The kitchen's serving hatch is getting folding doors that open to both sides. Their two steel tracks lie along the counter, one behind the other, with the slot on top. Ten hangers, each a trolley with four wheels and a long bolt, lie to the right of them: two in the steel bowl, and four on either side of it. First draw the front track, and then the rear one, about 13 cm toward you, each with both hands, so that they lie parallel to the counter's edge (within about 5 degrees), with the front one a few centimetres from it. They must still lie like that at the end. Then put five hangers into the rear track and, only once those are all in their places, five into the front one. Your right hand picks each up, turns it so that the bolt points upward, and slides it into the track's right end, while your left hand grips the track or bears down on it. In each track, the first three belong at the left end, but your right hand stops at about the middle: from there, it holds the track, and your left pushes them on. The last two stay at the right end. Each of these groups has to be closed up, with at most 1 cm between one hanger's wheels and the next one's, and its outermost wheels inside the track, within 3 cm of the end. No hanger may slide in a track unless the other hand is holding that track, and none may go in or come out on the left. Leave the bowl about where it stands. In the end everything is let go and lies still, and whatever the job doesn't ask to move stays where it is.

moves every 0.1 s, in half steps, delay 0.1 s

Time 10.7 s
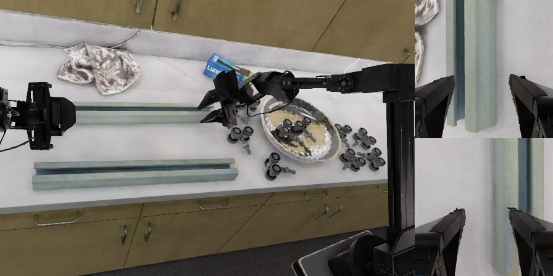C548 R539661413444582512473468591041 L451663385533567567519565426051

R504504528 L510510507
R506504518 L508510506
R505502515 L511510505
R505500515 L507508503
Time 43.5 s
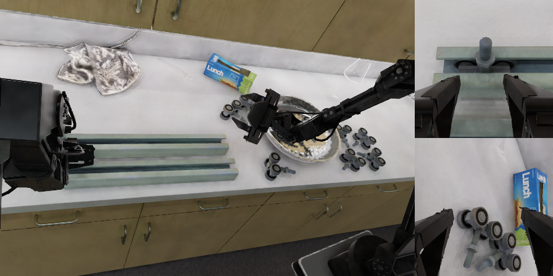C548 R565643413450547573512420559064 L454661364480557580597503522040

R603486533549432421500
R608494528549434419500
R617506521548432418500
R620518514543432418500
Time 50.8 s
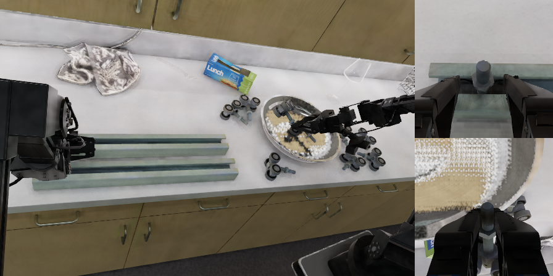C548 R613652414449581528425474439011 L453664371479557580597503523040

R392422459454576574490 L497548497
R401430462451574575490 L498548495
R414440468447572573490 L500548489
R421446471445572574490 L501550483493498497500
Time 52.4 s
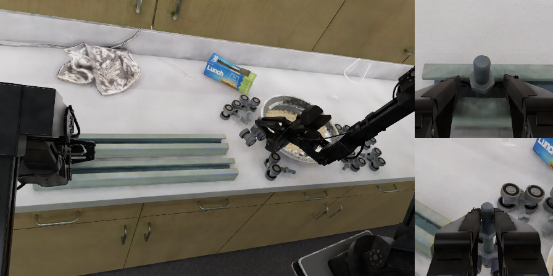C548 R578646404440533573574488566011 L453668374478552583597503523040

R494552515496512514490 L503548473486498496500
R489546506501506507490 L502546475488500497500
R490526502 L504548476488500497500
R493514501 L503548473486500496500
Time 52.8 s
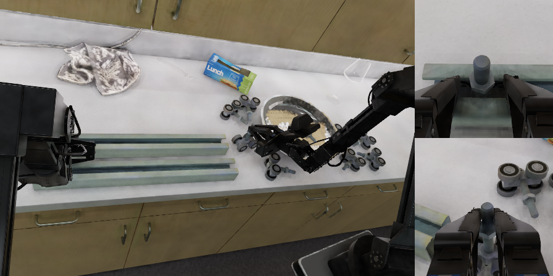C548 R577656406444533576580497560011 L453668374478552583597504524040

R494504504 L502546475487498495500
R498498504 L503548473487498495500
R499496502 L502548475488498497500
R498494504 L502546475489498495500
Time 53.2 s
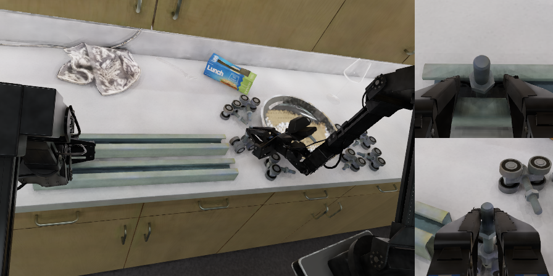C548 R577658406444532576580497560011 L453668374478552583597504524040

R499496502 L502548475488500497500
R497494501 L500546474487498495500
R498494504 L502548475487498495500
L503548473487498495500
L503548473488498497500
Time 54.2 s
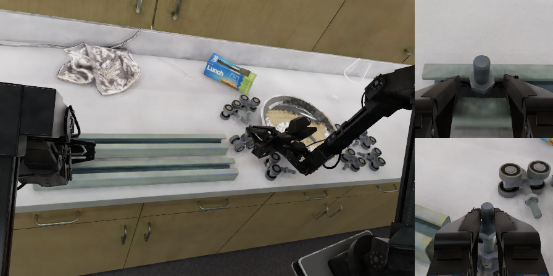C548 R576657407444530577580497560011 L453668374478552583597504523040

R463502489498500499490 L505548474486500496500
R465504485 L503548473486498496500
R471502488 L503548473488498497500
R482502497 L505546474488500497500
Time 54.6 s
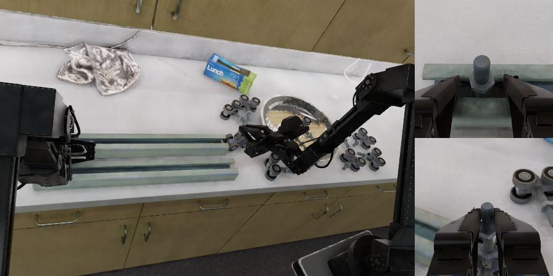C548 R570657406444530577580496560011 L453668374478552583597504523040

R488504503496502500490 L503546473488500497500
R487504510496502500490 L503548473487498495500
R490502518498504499490 L503548473487498495500
R487502510500512500490 L503546473487498495500
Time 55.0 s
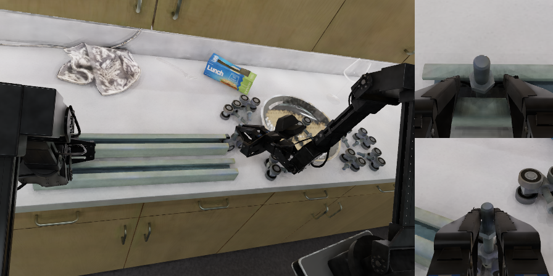C548 R568658407445531577581497559011 L453668374478552583597504524040

R482502501500518500490 L503548473486498496500
R475504492500526500490 L505546474488500497500
R469504485499530502490 L503548473488500497500
R468502484499526502490 L505548472486500496500
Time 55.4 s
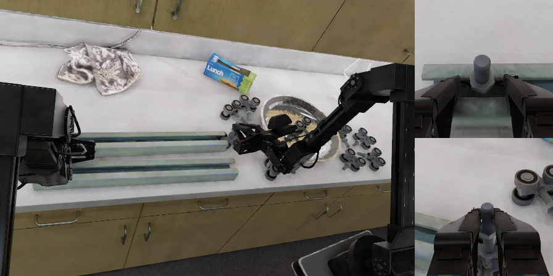C548 R565658408454531583587497549011 L452668374478552583597503524040

R469502485498524499490 L503546473488500497500
R477504488498518499490 L504548471486500496500
R481504488498512499490 L504548471486500496500
R484502491498496499490 L504548471486500496500
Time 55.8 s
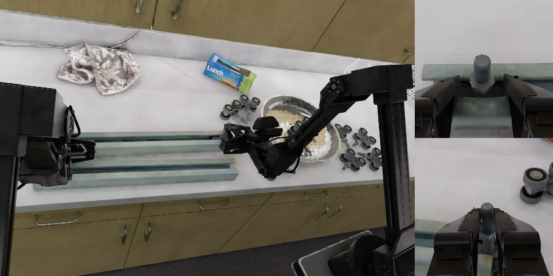C548 R559658406465531588592497538011 L452668374478552583597503524040

R489502491498484499490 L504546471486500496500
R491504485498488499490 L504546471486500496500
R491502481 L503546473488500497500
R485502474498506499490 L503546473488498497500
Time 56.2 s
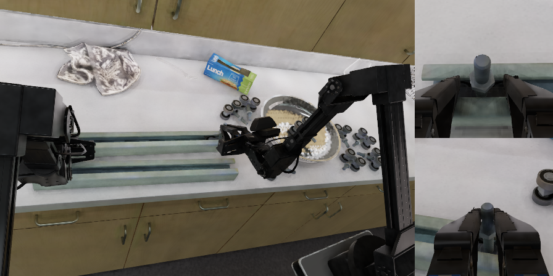C548 R556658404460530586590497543011 L452668374478552583597503524040

R475504468498510499490 L504546471486500496500
R477504473498508499490 L503546473488500497500
R487506479 L503546473488500497500
R500504489 L505548474486498496500
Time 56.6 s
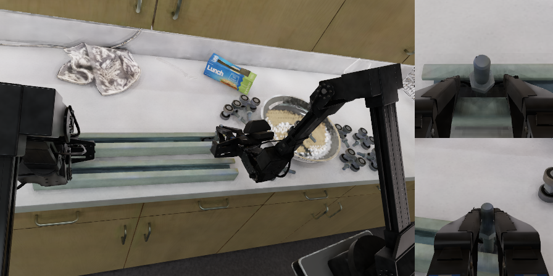C548 R552658401464530588592497539011 L452668374478552583597503523040

R508504492 L504546471486498496500
R507504494 L505546472486500496500
R508506492 L505546474488500497500
R509504495 L504548471486500496500
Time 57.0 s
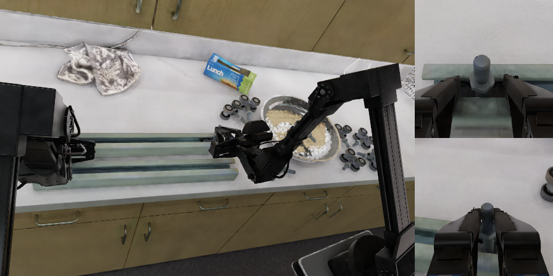C548 R552658401464530588592497539011 L452668374478552583597503524040

R506504496 L504546471486498496500
R503502499 L504548471486498496500
L504548471486500496500
L504548471486498496500
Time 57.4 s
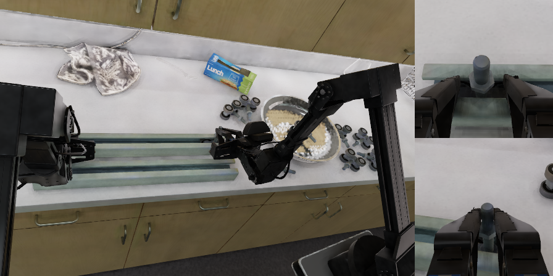C548 R553658400464531588592497538011 L452668374478552583597504523040

L504548471486498496500
R494500500497500501490 L502548470486498496500
R487500499 L503548473488498497500
R465500496498500504490 L505546472489500495500
R445502492 L504548471487500495500
R417502485 L503546473487498495500
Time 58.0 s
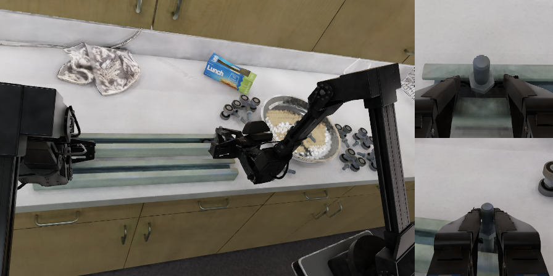C548 R552658400466531589593498536011 L452668374478552583597504523040

R402502480499494502490 L504546471486498496500
R398500479501494503490 L504548471486498496500
R400502480 L502548470486498496500
R402504480 L503546473488498497500
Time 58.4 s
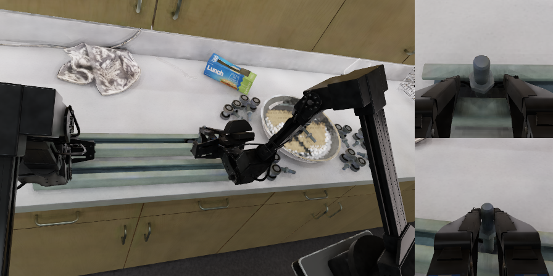C548 R538658397465531588593499537011 L452668374478552583597503523040

R404502481 L505546472486498496500
R400500480 L505546472486498496500
R396502478 L504546471486500496500
R395502475 L504546471486500496500
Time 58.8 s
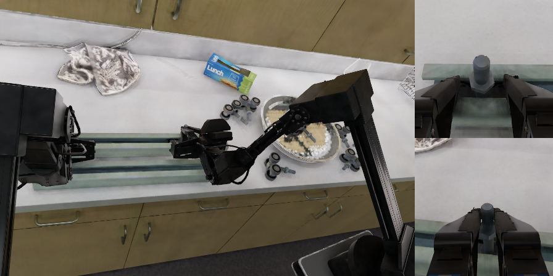C548 R525658395466531589593499536011 L452668374478552583597504524040

R394500475 L505546472486500496500
R400502475 L503546473489498495500
R408502476500496500490 L503546473489498495500
R425500481 L503546473488498497500
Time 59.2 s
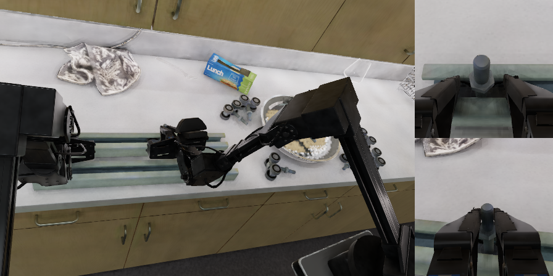C548 R511658391466531589593498536011 L452668374478552583597504524040

R438502482498496499490 L504548471486498496500
R454502485 L505546472486500496500
R466504488 L505546472486500496500
R471502488500494500523 L504548469486500496500
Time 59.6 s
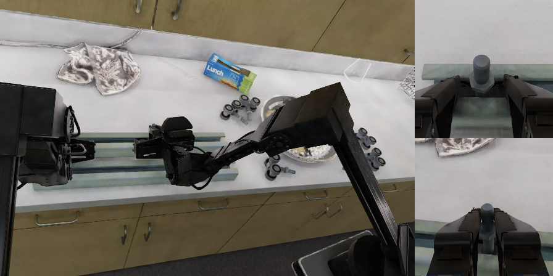C548 R505658390467531589593498536011 L452668374478552583597504524040

R472502488500494500523 L504546471486500496500
R476502490500494500518 L504548471486498496500
R480498496 L504546471488498497500
R485498500 L505546472486500496500
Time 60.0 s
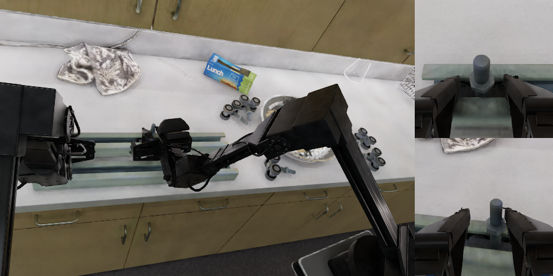C548 R503659389466532588593498537032 L452668374478552583597504524040

R487498499 L505546472486500496500
R492498499 L505546472486500496500
R494498493 L504546471488500497500
R497498492 L504546471488500497500
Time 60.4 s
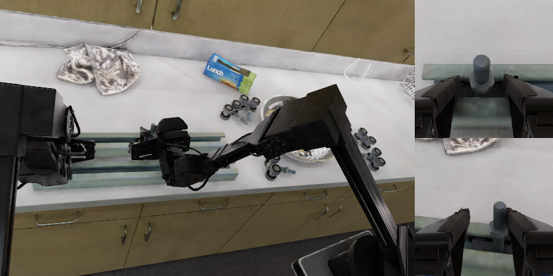C548 R502659389465532588593498537032 L452668374478552583597504524040

R505494478 L504542471488500497500
R511488463 L504538471486498496500
R540486467496502500500 L505518474488500497500
R564484482492506499500 L505502474488500497500
R602484515486512498500 L503484473488500497500
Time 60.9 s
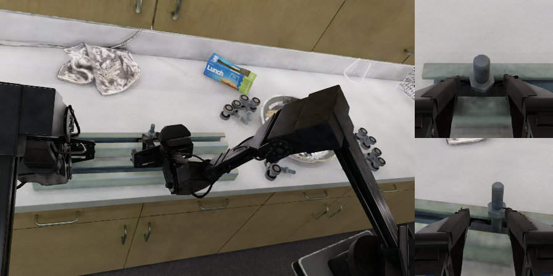C548 R505660383465534587592497538032 L453668374478553582597503524040

R633492541481516499500 L505466478493500497500
R653498558477520497500 L511456474
R659502561476520496500 L521454470
R648506550476516494500 L555468478
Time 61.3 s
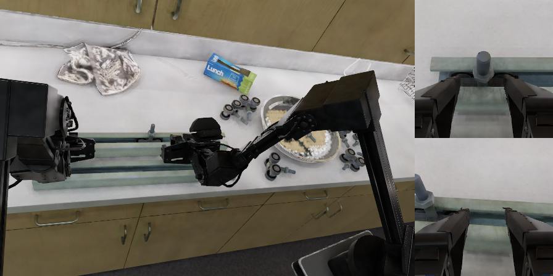C548 R526661389473545585595499531032 L453662369479557580597503524040

R634508542478514495500 L587482489
R597516528484510497500 L622496508
R565522516489508500500 L636500523
R533532503496504500500 L642504534
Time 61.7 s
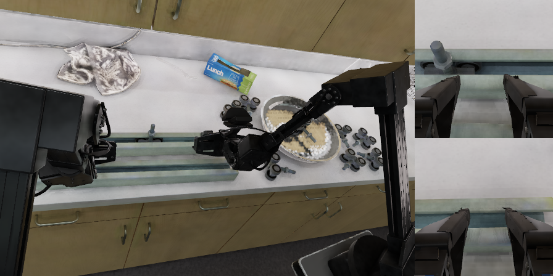C548 R546663397480555581597500524032 L468659368479557579597504524040

R520546493 L641510536
R513546495 L636516532
R510540498 L634518533
R516536494 L614520524
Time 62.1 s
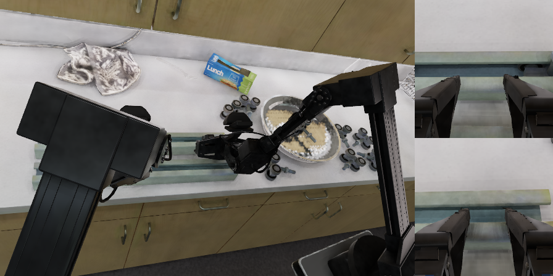C548 R548668398480554581597500524032 L492658375479556580597504523040

R515534489494504498500 L594518518
R520532484491504496500 L554514510
R518530484490504498500 L521512507
R519530482491502496500 L503512503
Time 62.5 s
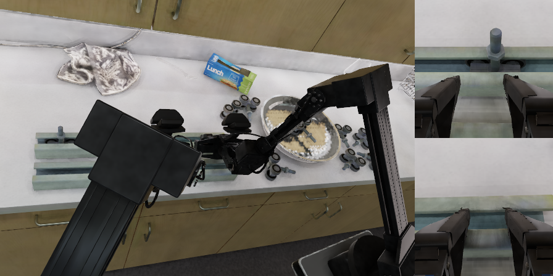C548 R547668399479552583597500524032 L507659377479557580597503524040

R521530481491502496500 L499512502
R521530481491502496500 L499510502
R520530483491504496500 L499510502
R521530481490504498500 L501506503
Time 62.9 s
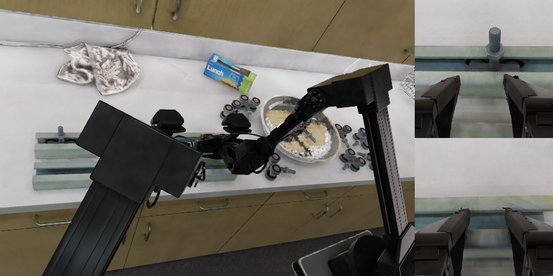C548 R547668399479552583597500524032 L507660378479557579597503524040

R519530482490504498500 L499504502
R519530480491504496500
R521530481491504496500
R519530480491504496500
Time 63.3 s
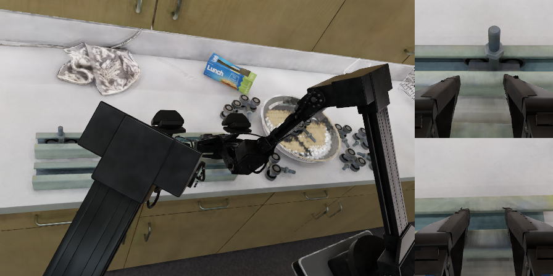C548 R547668399479552583597500524032 L507660378479557579597503524040

R521532481489502495500
R521530481491502496500
R519530480489502495500
R521530481489504495500 L499504508
R521530481491504496500 L500506515
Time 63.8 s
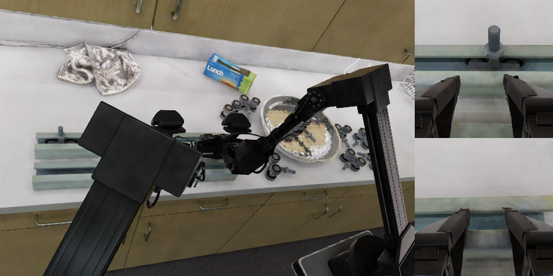C548 R547669399479552583597500524032 L507661378479557579597503524040

R521530481491504496500 L502510531
R521528481491504496500 L504514543
R519530480491504496500 L501512544
R521530481491504496500 L494512541
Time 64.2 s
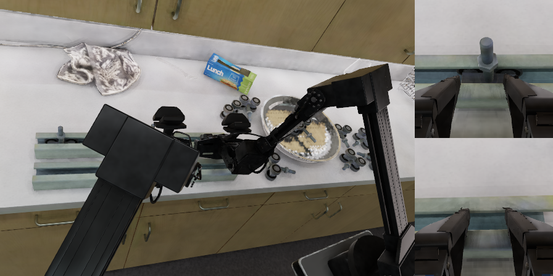C548 R547669399479552583597500524032 L507663383479557579597504523040

R521530481491504496500 L485508524
R519530480491502496500 L478506510
R519530480491502496500 L463500500
R521530481491504496500 L452498491
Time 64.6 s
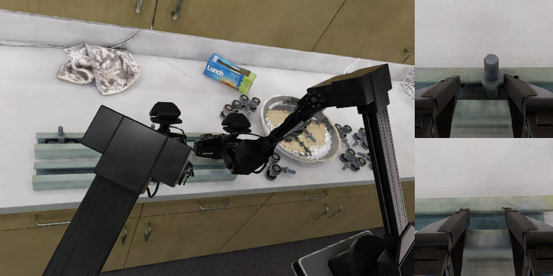C548 R547669399479552583597500524032 L505664387479557579597504523040

R521530481491504496500 L431500479
R521530481491504496500 L412494478
R521530481490504498500 L400488480
R519528480491502496500 L401486478
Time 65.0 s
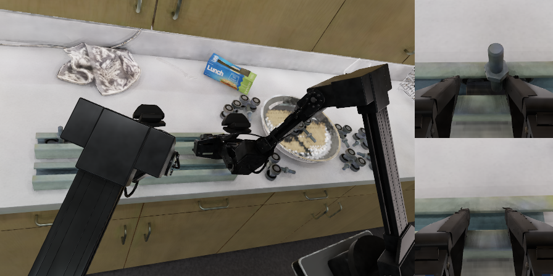C548 R547669399479552583597500524032 L495667384480558579597503523040

R521530481491504496500 L407482478
R521530481489502495500 L407480478
R519530480489502495500 L412480478
R521530481491504496500 L413482479
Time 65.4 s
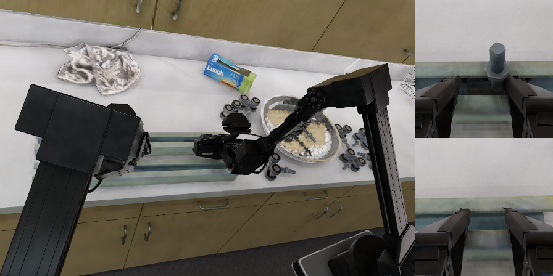C548 R547669399479552583597500524032 L480667380480558579597503523040

R521530481489504495500 L427482482
R521530481491504496500 L438484482
R521530481491504496500 L455484488
R521530481491502496500 L467484490
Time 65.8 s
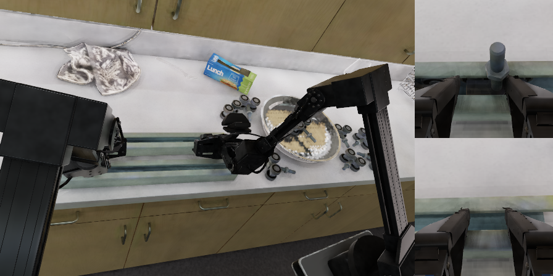C548 R547669399479552583597500524032 L469667378480558579597504523040

R520530478489502495500 L479484493
R522530479489504495500 L482482497
R522528479488504497500 L492484494
R521524481490504498500 L500482494
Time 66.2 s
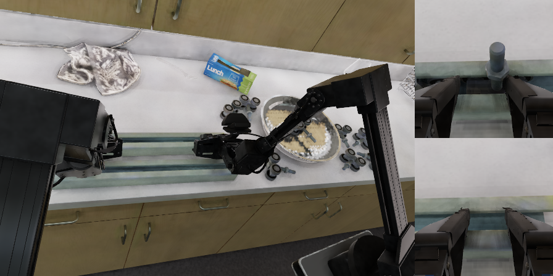C548 R547669399479552583597500524032 L468667377480558579598504521040

R521508481491504496500 L513474486
R520494478491502496500 L527470477
R524468480489504500500 L516466463
R523446486492504503500 L507468453
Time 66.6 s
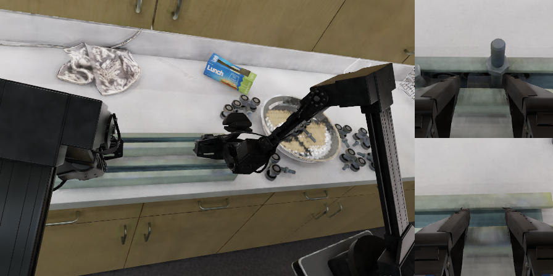C548 R548668398480555581597500524032 L469665374479558579597503524040

R547420502492514525500 L483472458
R573408513490522544500 L465478464
R617408517482534564532 L464484476
R643412511476540577532 L474488485
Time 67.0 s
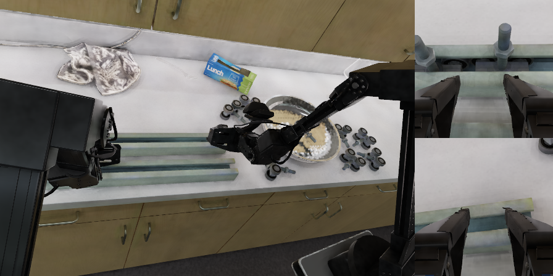C548 R554655397475556579597520516038 L466662368479557579597504523040

R660428496469546578520 L491490490
R664444482465546577500 L502490494
R656468466461546572500 L502490494
R652482458456546568500 L502490494
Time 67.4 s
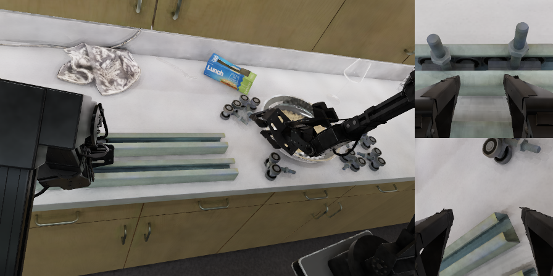C548 R580643398469557576573565480064 L464662367479557579597504523040

R642506447450546561500 L502492496
R636522440445546557500
R626546434440546550500
R618562431437544545500
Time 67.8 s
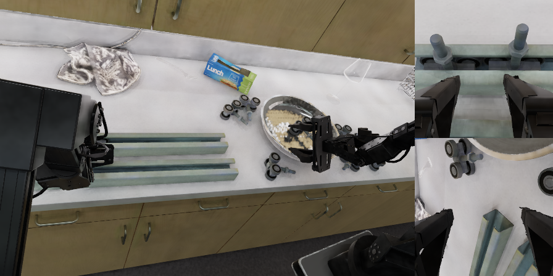C548 R605643391466567566529574440064 L464661367479557579597503524040

R600576438440538535500
R585582438440532529500
R553566453455520518500
R533546468473510508500
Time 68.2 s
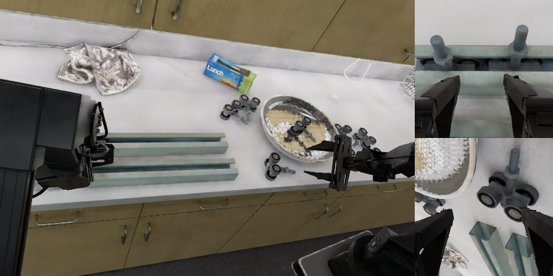C548 R621655382463580548495550413064 L464660367479557579597503524040

R516526483488504503500
R508514491493502501500
R505508493
R507506494
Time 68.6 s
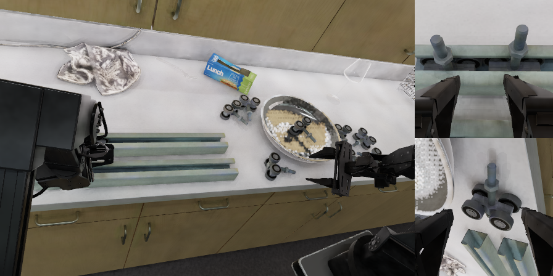C548 R624658379462582542493543410064 L464660367479557579597503524040

R505508493
R505506493
R504506495
R502504496
